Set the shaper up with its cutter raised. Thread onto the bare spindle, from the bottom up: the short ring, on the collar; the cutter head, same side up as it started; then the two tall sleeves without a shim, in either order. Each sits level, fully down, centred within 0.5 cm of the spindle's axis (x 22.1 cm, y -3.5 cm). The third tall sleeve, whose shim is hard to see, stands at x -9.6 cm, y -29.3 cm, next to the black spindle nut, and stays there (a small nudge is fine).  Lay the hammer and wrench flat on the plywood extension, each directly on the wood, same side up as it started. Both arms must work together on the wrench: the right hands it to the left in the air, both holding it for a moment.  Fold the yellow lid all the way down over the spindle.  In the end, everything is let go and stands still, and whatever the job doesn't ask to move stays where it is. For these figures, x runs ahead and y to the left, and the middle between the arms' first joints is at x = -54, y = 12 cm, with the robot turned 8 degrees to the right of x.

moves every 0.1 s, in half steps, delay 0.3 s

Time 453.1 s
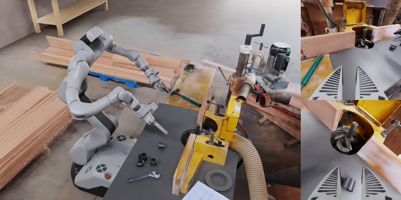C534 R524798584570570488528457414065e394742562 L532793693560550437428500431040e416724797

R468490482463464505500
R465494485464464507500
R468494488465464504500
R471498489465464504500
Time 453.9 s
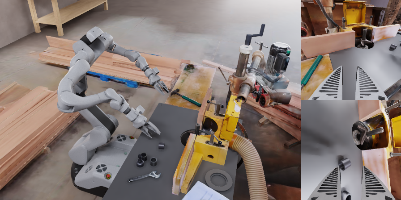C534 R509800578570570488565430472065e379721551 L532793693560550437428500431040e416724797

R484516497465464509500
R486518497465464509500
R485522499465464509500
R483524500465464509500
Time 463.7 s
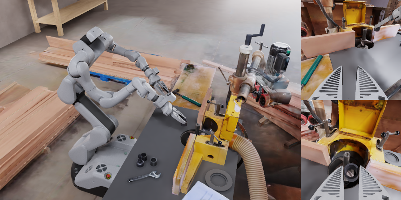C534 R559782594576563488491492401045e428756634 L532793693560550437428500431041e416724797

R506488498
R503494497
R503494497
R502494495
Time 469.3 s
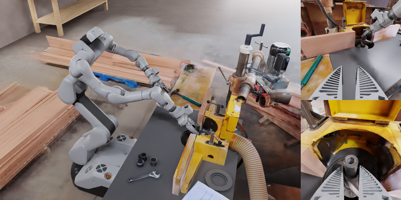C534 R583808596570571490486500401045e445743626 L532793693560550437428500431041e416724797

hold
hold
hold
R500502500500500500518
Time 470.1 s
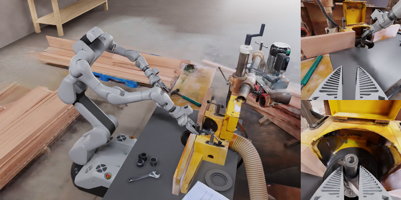C534 R582808595570571490486500401051e444744625 L532793693560550437428500431041e416724797

hold
hold
R484484504
R468468505
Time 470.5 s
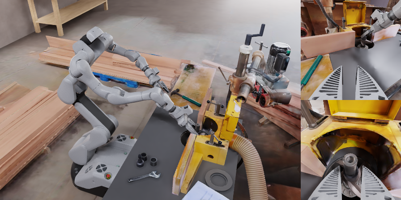C534 R582808595570571490486500401061e443744625 L532793693560550437428500431041e416724797

R442454504
R425446500
R409466467499502503500
R401494440497504499500
R434506454499504504500
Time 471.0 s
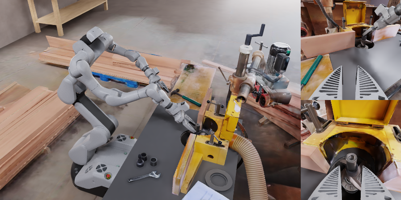C534 R575800597571570491486501401061e439749626 L532793693560550437428500431041e416724797

R432516448501504508506
R419510453505500509506e489500551
R394514430505502509500e470516524
R381516418505504507500e457530499
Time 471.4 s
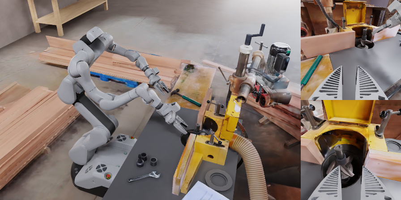C534 R560797587571570488484499401062e430756625 L532793693560550437428500431041e416724797

R382516417502504506500e449536478
R396516419499504504500
R402514419499504503500
R399514411498506505500
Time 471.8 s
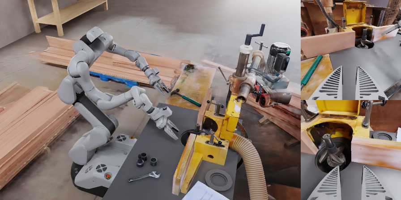C534 R542799574567573489483501401066e425759628 L532793693560550437428500431041e416724797

R399514418499506504500
R401512417499506504500
R409512425499504504500
R415510431
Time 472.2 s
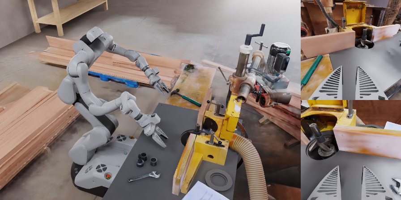C534 R523801559566574488482501402066e415765619 L532793693560550437428500431041e416724797

R431508446499502503500
R447508460e458504462
R473502480e473502472
R483500483
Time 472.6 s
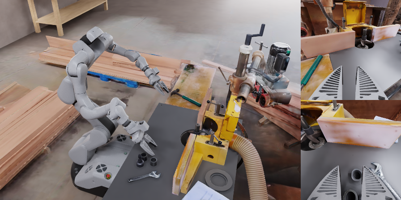C534 R506803544564576486479500402066e405768611 L532793693560550437428500431041e416724797

R496500495
R497500497
R497500497
hold
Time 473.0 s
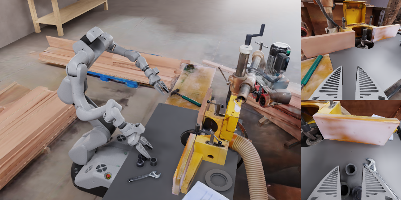C534 R501804541563576486479500402066e400769607 L532793693560550437428500431041e416724797

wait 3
R512514498
R524530495
R535534498
R533530498e522496507
R529524498e516496503
R518520496
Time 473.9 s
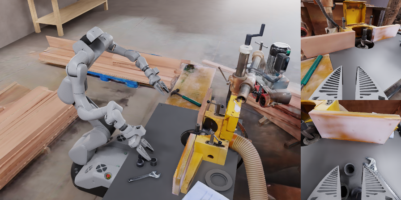C534 R503808540563577486478500402066e402769609 L532793693560550437428500431041e416724797

R513516500
R511514500
R509508501
R507506502
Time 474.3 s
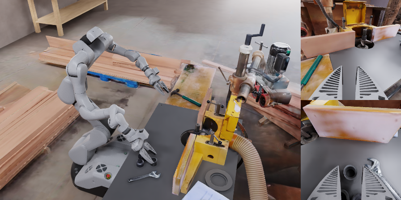C534 R506814539563577486478500402066e404768611 L532793693560550437428500431041e416724797

R506506500
R504508501
R504510501
R503512501
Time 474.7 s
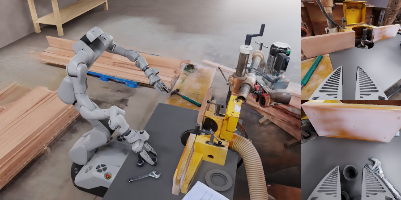C534 R507816539563576486478500402066e405768613 L532793693560550437428500431041e416724797

R503512503
R503506503
hold
hold
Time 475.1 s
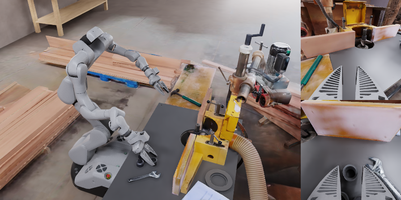C534 R507818539563576486478500402066e405768614 L532793693560550437428500431041e416724797

hold
R501500502501500502460
R501500502501500502460
R502498499500500500460
R501498497500500500460
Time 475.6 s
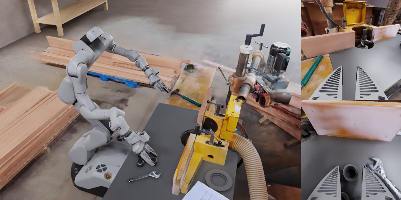C534 R507819539563576486478500402056e405768614 L532793693560550437428500431041e416724797

R501498497500500500460
R501498497500500500460
R499476498
R499452498
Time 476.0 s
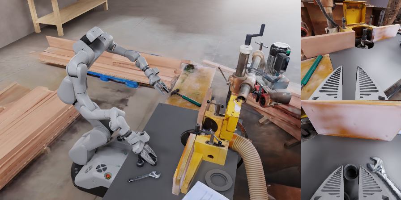C534 R507819539563577486478500402044e405768613 L532793693560550437428500431041e416724797

R521436518
R538430535497500497490
R562436558498498494490
R573448571500498494490
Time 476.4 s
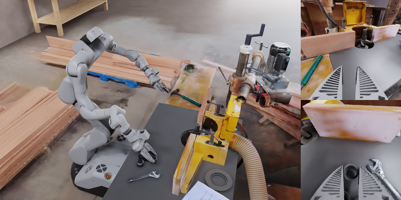C534 R508814540562577487478500402044e406768612 L532793693560550437428500431041e416724797

R580452579500498494490
R585452588502496493490
R588454594502496493490
R584454591502496493490
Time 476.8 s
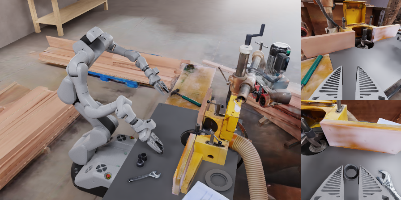C534 R520802552564575485479499402044e412766615 L532793693560550437428500431041e416724797

R584454589502496495490
R583454587501496496490
R584452591502496493490
R583452587502498493490
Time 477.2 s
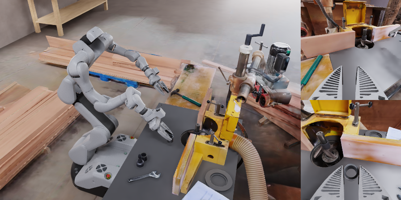C534 R536794569567573487482499402044e424760627 L532793693560550437428500431041e416724797

R581454587500496494490
R579454588500494494490
R562464569501496496490
R549470557502496495490
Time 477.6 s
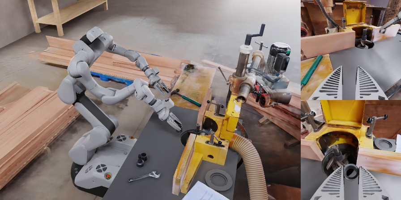C534 R552786585570571488483499401044e433751638 L532793693560550437428500431041e416724797

R526482529
R507492508
R501498504
R501500504
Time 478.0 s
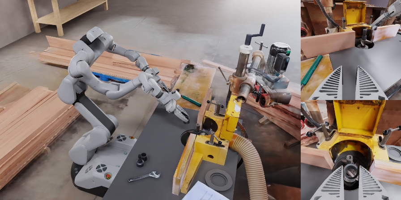C534 R563780597572568490486500401044e437744644 L532793693560550437428500431041e416724797

R501500504
R501500504
R501500504
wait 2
R522502501
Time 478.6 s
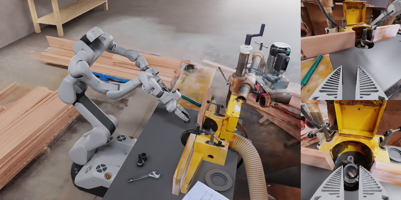C534 R563779597572568490486500401044e438744644 L532793693560550437428500431041e416724797

R544506497
R562504488
R566500489
R552496490
R542498493
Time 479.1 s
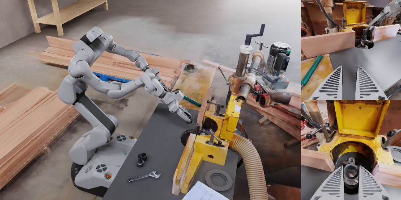C534 R569781598572569490486501401044e440742643 L532793693560550437428500431041e416724797

R538502494
R524500495
R513502495
R509510497
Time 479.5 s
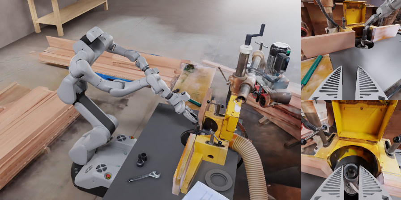C534 R578782597572569490486501401044e446736640 L532793693560550437428500431041e416724797

R508514497e500508483
R508514497e499510481
R499514485
R499514492498500507490
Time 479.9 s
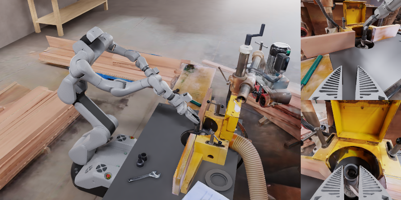C534 R581784597572568490486501401044e447735638 L532793693560550437428500431041e416724797

R501514497500500511490
R502508499502500510490
R502508499503500509490e519478476
R503510501504500511490e524472472
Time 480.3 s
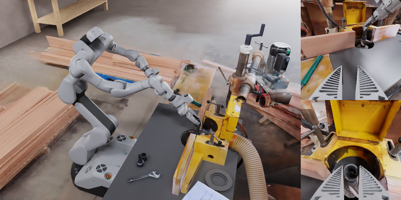C534 R582786596571570490486499401044e448735636 L532793693560550437428500431041e416724797

R501510497502500512490
R500504500500500506490
hold
hold
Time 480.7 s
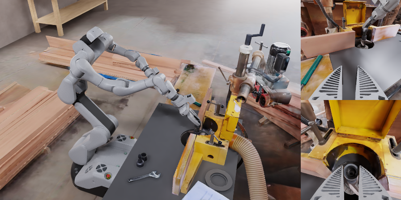C534 R582788596565575491486500401044e452730632 L532793693560550437428500431041e416724797

hold
R498512501
R498522501
R498532501
R498536501
R498532501
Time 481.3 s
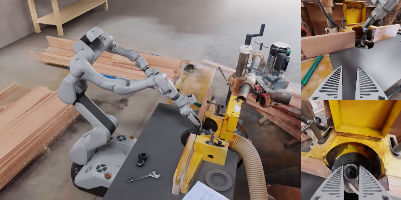C534 R583789596564576490486499401044e454728631 L532793693560550437428500431041e416724797

R498524501e493516488
R498522501e493518486
R495522498
R496520499
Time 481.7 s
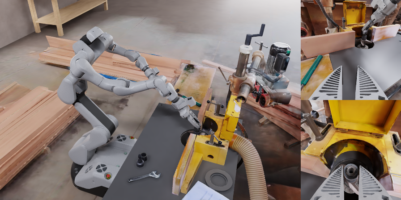C534 R583793596564576490486499401044e453729631 L532793693560550437428500431041e416724797

R498516501
R498516501
R498518501
R498518501
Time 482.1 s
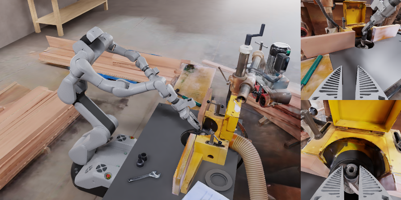C534 R583796596564576491486499401044e452731630 L532793693560550437428500431041e416724797

R498514501e494512485
R498510501e496512484
R497510497
R497506499
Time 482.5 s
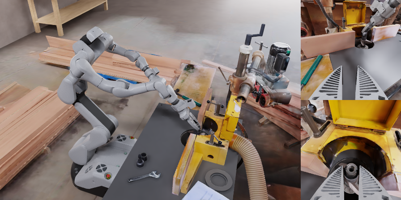C534 R583798596564576490486499401044e452731630 L532793693560550437428500431041e416724797

R498506501
R498504501
R498504501
hold
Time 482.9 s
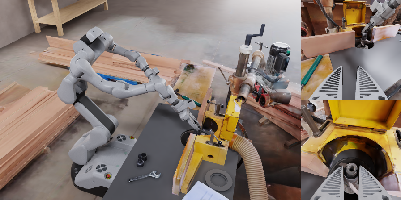C534 R583798596564576491486500401044e452732628 L532793693560550437428500431041e416724797

hold
R498502501500500500519
R498502501500500500519
R498502501500500500518
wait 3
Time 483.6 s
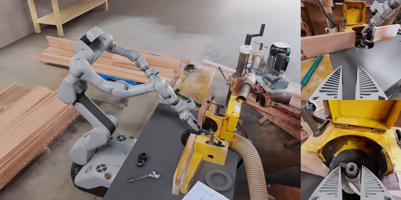C534 R582799596564576491486499401059e451733628 L532793693560550437428500431041e416724797

hold
R484482502
R468464505
R442446493500500500500
R424436485500498500500
R407454468504490499500e465536532
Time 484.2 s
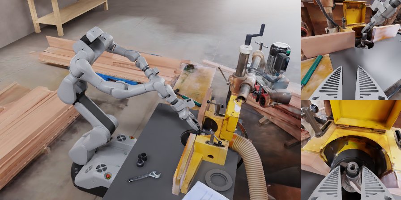C534 R580796597564576491486500401061e450734629 L532793693560550437428500431041e416724797

R387472441506484498500e449572476
R369490405504480499483e432596420
R361502383501478497483e418602385
R361510372497478497494e403594359
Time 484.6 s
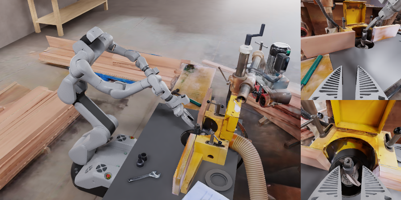C534 R571787593565575493490499400061e446739632 L532793693560550437428500431041e416724797

R374516371493480498500e394572345
R392516380496484499500
R399512382496484499500
R403512393495482498500
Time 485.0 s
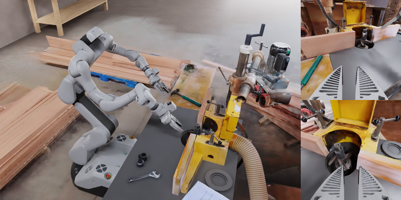C534 R548787576568573506506503400044e432754613 L532793693560550437428500431041e416724797

R402512395493484498500
R402520402493484505500
R404528401493484511500
R405534397490488521500
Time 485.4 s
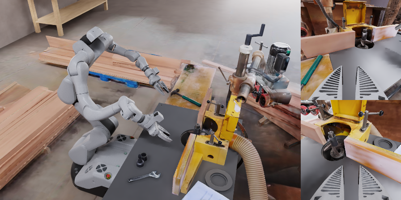C534 R529788555569571514518502402044e414758590 L532793693560550437428500431041e416724797

R405540397488492530500
R411544403485496540500
R420538399482498543500
R430530402482502543500
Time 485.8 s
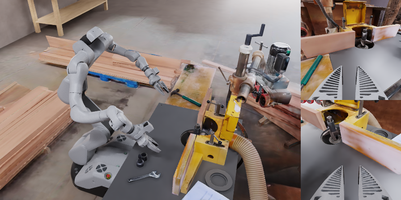C534 R510795538559579519529501404044e401752573 L532793693560550437428500431041e416724797

R439522403482504543500
R450512410482504538500
R461502410483504534500
R479496431486502526500
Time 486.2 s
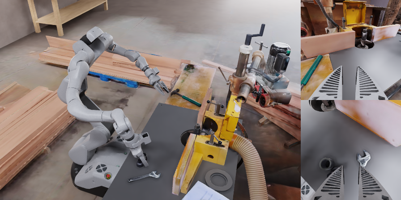C534 R491810524528595511532502405044e401737560 L532793693560550437428500431041e416724797

R498486448489500517500
R514484474495500504500
R520482491
R511490496
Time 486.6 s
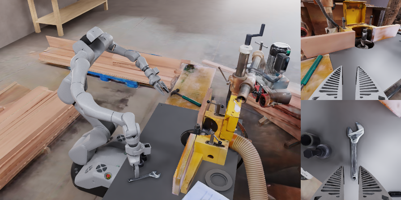C534 R479817510500600501530501405044e411727556 L532793693560550437428500431041e416724797

R509494497
R509494497
R509494497
R506494500
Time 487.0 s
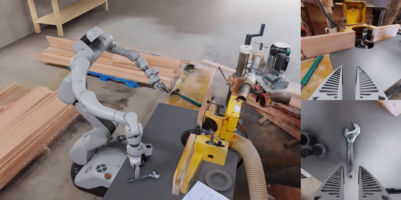C534 R480816508499600500530500405044e414725556 L532793693560550437428500431041e416724797

R504496499
hold
hold
hold
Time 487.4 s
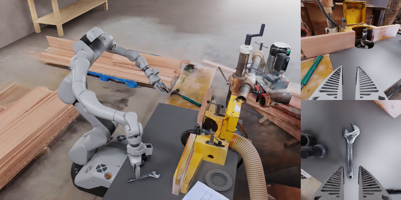C534 R481815508500600500530500405044e415725556 L532793693560550437428500431041e416724797

hold
R501516504
R500528506
R495534510501498502500
R494526507
R494522507e498490494
R493522505e497486492
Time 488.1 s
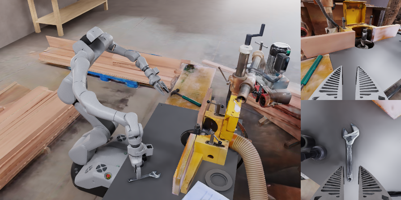C534 R482817508501600499530499405044e415725557 L532793693560550437428500431041e416724797

R503504490
R502504495
R498510501
R497514503
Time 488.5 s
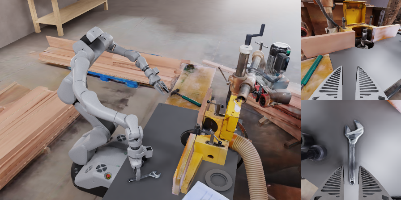C534 R481822510500600500531500405044e415725556 L532793693560550437428500431041e416724797

R494516502e503492497
R492516503e501488496
R503496490
R502496495
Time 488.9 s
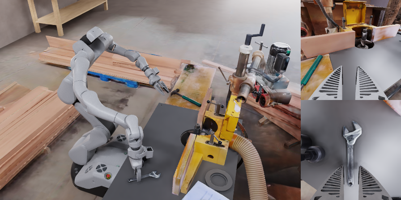C534 R481824510500600500531500405044e415725557 L532793693560550437428500431041e416724797

hold
hold
R496502501
hold
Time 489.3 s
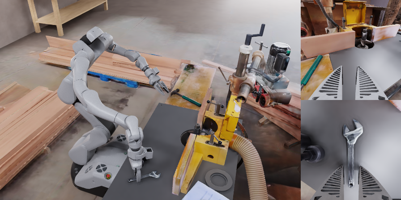C534 R481824509500600500531500405044e415724556 L532793693560550437428500431041e416724797

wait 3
R499500498500500500460
R499500498500500500460
R500500500500500500476
R500500500500500500483
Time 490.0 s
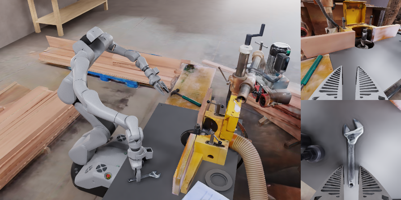C534 R481824509500600500531500405034e415724556 L532793693560550437428500431041e416724797

R500500500500500500483
R500500500500500500483
R500474500
R500450500
R502418495
R502402493
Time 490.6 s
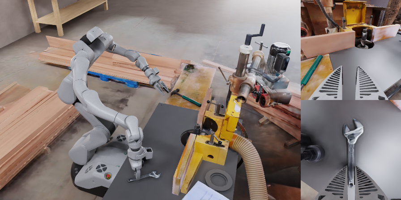C534 R481824510500600500531500405018e415723556 L532793693560550437428500431041e416724797

R506398500497498499490
R509400507497494499490e488438479
R524428549499478498490e487448483
R551444586500466494490
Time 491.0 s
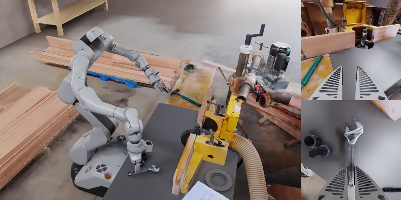C534 R480809511499600501532501405018e412717552 L532793693560550437428500431041e416724797

R549474616501456497490
R541490619500454500490
R544492620500450500490
R547492623499448498490e527482503
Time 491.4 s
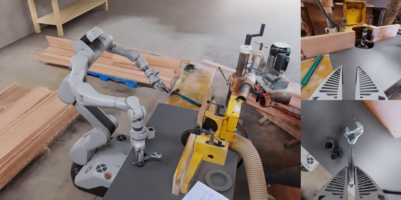C534 R485797524500600500548500412018e410709550 L532793693560550437428500431041e416724797

R549492623499446498490e534478507
R556484624499446496490
R556486624499446496490
R549490623499446498490
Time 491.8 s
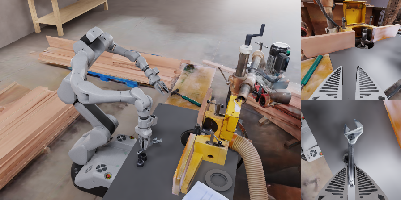C534 R492798548499600501575501434018e413708550 L532793693560550437428500431041e416724797

R547492623500446500490 L489498481500504500519
R547494623499446498490e564476530 L475494462500510500519
R548494625499446498490e568472535 L460490436500516500510
R555484627501446496490 L449488419502520499500
